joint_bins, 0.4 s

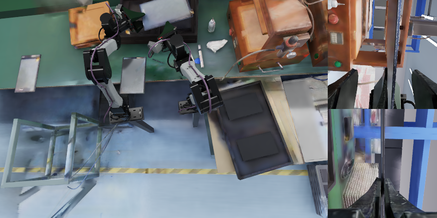R joints 17 67 29 35 -8 -90, 379 -110 437, 91 41 -5, 5 1 100, 3. L joints -5 111 68 40 59 -91, 452 9 425, 44 -90 -3, 7 0 100, 53. Camera -266 -146 1281, 24 11 -96, -10 -98 -14

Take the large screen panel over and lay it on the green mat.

128 128 128 127 129 128 0 128 129 129 128 130 128 0
